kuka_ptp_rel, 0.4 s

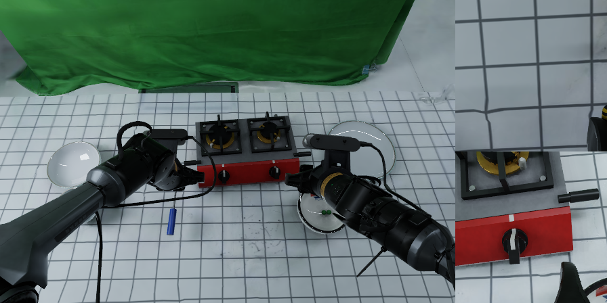R joints 31 90 -50 -43 22 65, 351 -158 119, 59 2 -81, -3 -100 -5, 36. L joints -27 104 -68 9 46 -31, 352 137 64, 22 -2 -97, -4 -100 2, 8. Camera 89 18 676, 49 1 -87, 1 -100 0

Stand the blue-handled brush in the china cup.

R: PTP_REL {A1 -16.81, A2 -16.99, A3 8.03, A4 16.65, A5 3.26, A6 -26.10}
R: GRIP(37.8)
L: PTP_REL {A1 6.43, A2 -21.59, A3 15.16, A4 5.88, A5 -18.42, A6 3.37}
L: GRIP(0.0)
